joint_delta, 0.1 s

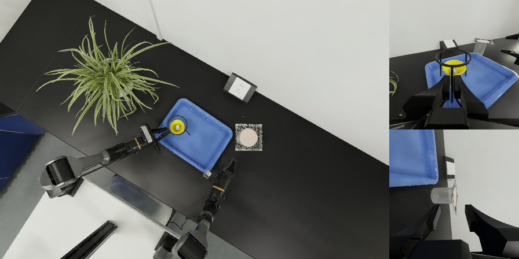R joints -10 122 -50 -18 -58 -82, 506 -330 111, 99 11 -13, 13 1 99, 43. L joints -32 124 -60 1 -42 -3, 467 4 89, 82 -51 -27, -52 -85 1, 5. Camera 441 -170 1126, 10 6 -99, 52 -85 0

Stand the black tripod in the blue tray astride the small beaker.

R500500500500500500501 L499498508499495505495
